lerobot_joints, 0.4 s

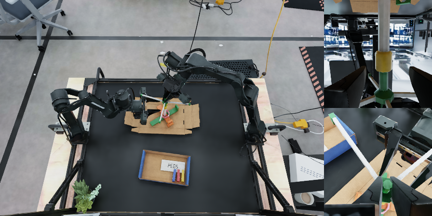R joints -29 122 116 -66 -44 -64, 129 7 205, -49 54 -68, 75 66 -1, 9. L joints 26 100 29 63 21 -176, 129 43 143, 7 -99 -14, 100 7 0, 48. Camera -294 19 1025, 42 0 -91, 1 -100 0
{"right_j1.pos": -29.3, "right_j2.pos": 121.9, "right_j3.pos": 116.3, "right_j4.pos": -66.3, "right_j5.pos": -44.1, "right_j6.pos": -63.5, "right_grip.pos": 11, "left_j1.pos": 25.8, "left_j2.pos": 100.3, "left_j3.pos": 29.2, "left_j4.pos": 62.5, "left_j5.pos": 21.0, "left_j6.pos": -176.4, "left_grip.pos": 61}

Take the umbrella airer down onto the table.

{"right_j1.pos": -29.3, "right_j2.pos": 121.9, "right_j3.pos": 116.3, "right_j4.pos": -66.3, "right_j5.pos": -44.1, "right_j6.pos": -63.5, "right_grip.pos": 0, "left_j1.pos": 23.2, "left_j2.pos": 104.9, "left_j3.pos": 34.5, "left_j4.pos": 61.8, "left_j5.pos": 18.4, "left_j6.pos": -176.7, "left_grip.pos": 59}
